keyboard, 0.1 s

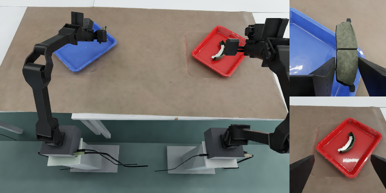R 412 555 507, 1 65 76, 100 -1 -1, 86. L -259 740 735, 39 68 63, 92 -27 -28, 29. Camera 835, 1 90 43, 100 -1 0

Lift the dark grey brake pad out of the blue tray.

L> d20 r5 w3 q1 l4 x20
